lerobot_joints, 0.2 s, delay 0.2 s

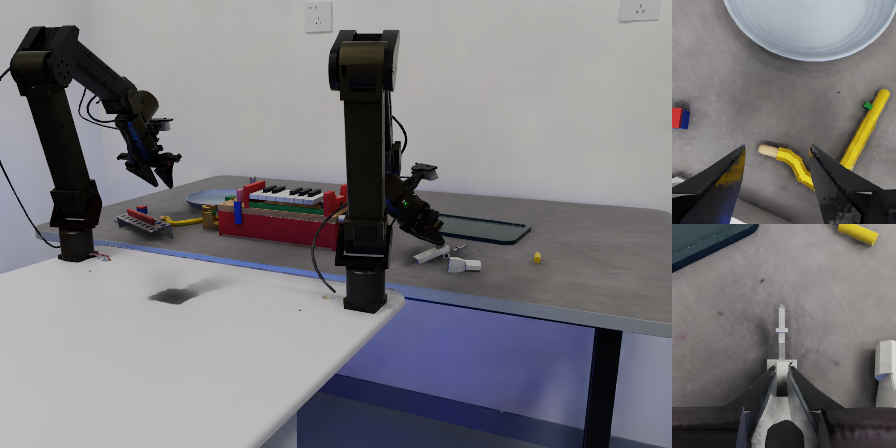R joints 15 73 26 -12 37 48, 277 -344 38, 51 -50 -71, -70 -71 0, 7. L joints 12 75 48 -33 6 10, 312 350 95, 48 -1 -88, 1 -100 2, 42. Camera -817 -631 371, 88 40 -26, 41 -91 -1
{"right_j1.pos": 14.6, "right_j2.pos": 73.4, "right_j3.pos": 26.4, "right_j4.pos": -12.4, "right_j5.pos": 37.4, "right_j6.pos": 48.2, "right_grip.pos": 8, "left_j1.pos": 12.2, "left_j2.pos": 74.7, "left_j3.pos": 48.3, "left_j4.pos": -33.4, "left_j5.pos": 6.3, "left_j6.pos": 9.5, "left_grip.pos": 49}

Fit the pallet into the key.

{"right_j1.pos": 14.6, "right_j2.pos": 73.4, "right_j3.pos": 26.4, "right_j4.pos": -12.4, "right_j5.pos": 37.4, "right_j6.pos": 48.2, "right_grip.pos": 0, "left_j1.pos": 24.4, "left_j2.pos": 80.6, "left_j3.pos": 50.2, "left_j4.pos": -31.8, "left_j5.pos": 12.4, "left_j6.pos": 22.4, "left_grip.pos": 49}
